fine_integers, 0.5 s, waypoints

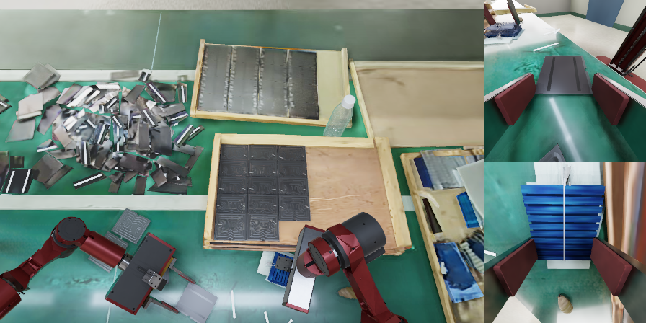R 470 -111 32, 0 0 -100, 95 -30 0, 60. L 422 161 17, -42 -78 -46, -88 47 0, 66. Camera 404 8 804, 42 1 -91, 1 -100 -1
47048,-11070,3215,25336,18490,5,5986,42249,16123,1654,10889,-18211,6576,6602

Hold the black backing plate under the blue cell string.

46540,-10074,6215,25470,18369,152,5299,42216,16151,1681,10889,-18264,6568,5731
